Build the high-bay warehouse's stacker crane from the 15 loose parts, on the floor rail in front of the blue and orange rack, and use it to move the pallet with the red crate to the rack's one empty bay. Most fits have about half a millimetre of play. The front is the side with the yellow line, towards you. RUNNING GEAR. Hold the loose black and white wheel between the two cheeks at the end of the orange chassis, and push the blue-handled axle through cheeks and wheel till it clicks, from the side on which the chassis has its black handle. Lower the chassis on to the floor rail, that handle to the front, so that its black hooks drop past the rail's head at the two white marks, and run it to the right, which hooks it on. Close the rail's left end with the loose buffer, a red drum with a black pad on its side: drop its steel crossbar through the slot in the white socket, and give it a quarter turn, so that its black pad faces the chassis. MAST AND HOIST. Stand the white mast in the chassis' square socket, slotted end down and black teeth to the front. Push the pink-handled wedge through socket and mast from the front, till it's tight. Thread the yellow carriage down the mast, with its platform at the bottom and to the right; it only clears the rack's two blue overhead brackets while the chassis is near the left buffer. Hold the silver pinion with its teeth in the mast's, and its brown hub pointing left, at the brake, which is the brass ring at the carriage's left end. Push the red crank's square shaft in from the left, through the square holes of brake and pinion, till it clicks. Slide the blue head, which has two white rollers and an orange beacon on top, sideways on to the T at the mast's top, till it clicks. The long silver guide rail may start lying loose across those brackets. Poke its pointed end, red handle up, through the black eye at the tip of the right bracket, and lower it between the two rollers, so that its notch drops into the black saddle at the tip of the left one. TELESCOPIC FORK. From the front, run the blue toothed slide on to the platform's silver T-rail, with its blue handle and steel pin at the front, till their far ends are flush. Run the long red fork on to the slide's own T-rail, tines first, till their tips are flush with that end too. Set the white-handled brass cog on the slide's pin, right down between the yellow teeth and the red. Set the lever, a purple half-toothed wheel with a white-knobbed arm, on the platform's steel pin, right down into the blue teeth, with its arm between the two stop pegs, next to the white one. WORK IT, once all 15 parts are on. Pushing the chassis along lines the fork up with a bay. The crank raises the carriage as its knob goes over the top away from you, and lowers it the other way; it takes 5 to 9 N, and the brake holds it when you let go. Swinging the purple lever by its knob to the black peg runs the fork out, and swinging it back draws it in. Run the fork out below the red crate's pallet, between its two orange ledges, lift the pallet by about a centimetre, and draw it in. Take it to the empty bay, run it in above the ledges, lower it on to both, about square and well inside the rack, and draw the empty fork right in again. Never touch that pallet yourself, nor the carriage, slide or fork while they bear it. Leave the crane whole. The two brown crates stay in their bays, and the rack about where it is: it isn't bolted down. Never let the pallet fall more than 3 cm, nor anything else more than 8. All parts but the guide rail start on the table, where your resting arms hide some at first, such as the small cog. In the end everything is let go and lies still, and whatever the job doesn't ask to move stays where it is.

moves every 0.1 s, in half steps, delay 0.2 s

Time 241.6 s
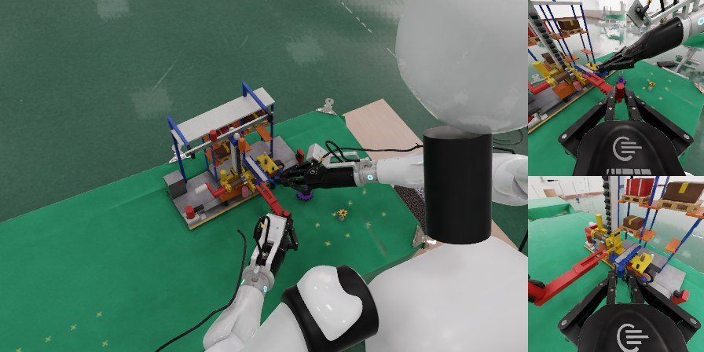C555 R506776441412542521523499597015e628700386 L515771407530538588595499468016e478700272

L514510523
L507506520e514512513
L499506516e510510512
L497504516
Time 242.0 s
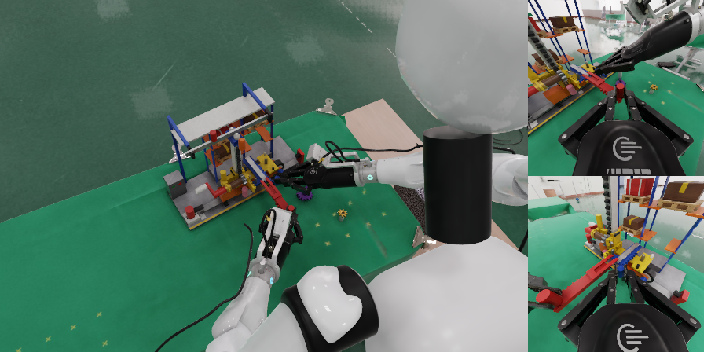C555 R506776441412542521523499597015e628700386 L518773413530538588595499468016e481703277

L497502516
L499502516
L499504514
L500502510
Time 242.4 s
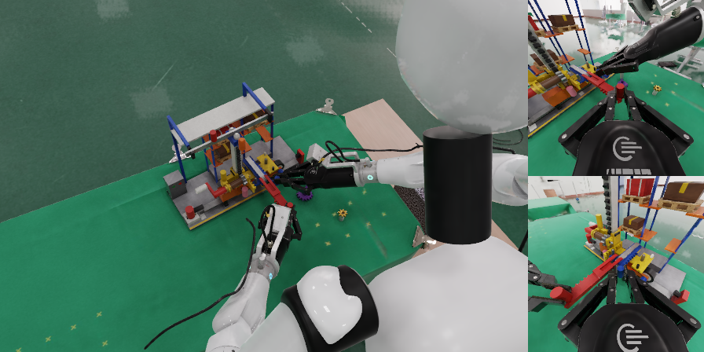C555 R506776441412542521523499597015e628700386 L517774416529538588595500468016e482705279

L503500505
hold
hold
hold
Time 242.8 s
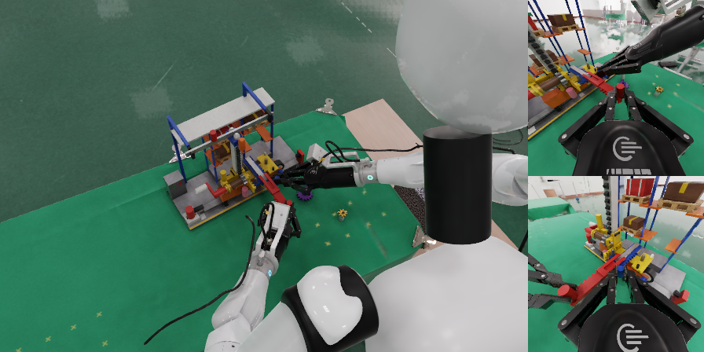C555 R506776441412542521523499597015e628700386 L517775418530538588595500468016e482705281

hold
L497498506502498500490
L494498511
L497500507
L497500506
L497500504
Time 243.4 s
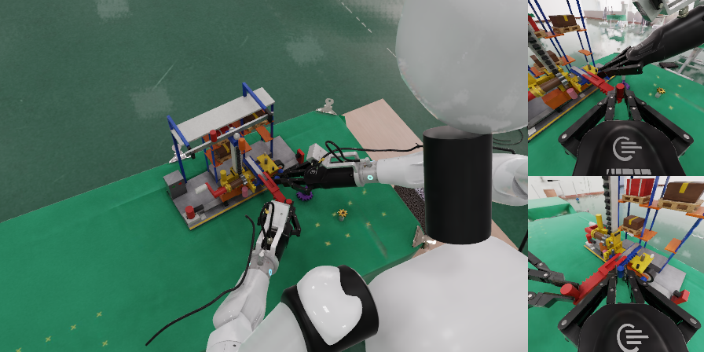C555 R506776441412542521523499597015e628700386 L516775419529537588595500469016e483706282

L497500504
L497500504
L495500507
L492500511
